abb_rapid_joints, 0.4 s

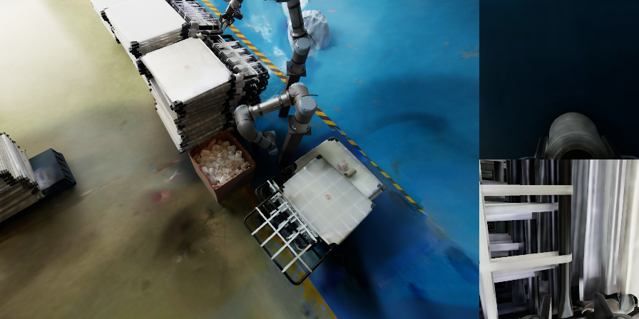R joints -90 -114 -68 -236 -104 55, 619 -364 881, 52 24 -82, 63 54 56, 39. L joints -75 -202 -105 37 90 160, 278 225 40, -1 0 -100, -56 83 0, 47. Camera 388 1268 1934, 2 -45 -89, -100 -7 2
T_ROB_R: MoveAbsJ [-90.4,-114.2,-67.8,-235.7,-104.2,55.5], vmax, fine, tool0;
T_ROB_R: g_MoveTo 38.6;
T_ROB_L: MoveAbsJ [-75.3,-202.4,-105.2,37.1,90.0,160.1], vmax, fine, tool0;
T_ROB_L: g_MoveTo 47.0;

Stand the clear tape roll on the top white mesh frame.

T_ROB_R: g_MoveTo 38.5;
T_ROB_L: MoveAbsJ [-74.3,-188.6,-121.9,40.2,90.0,161.1], vmax, fine, tool0;
T_ROB_L: g_MoveTo 6.3;
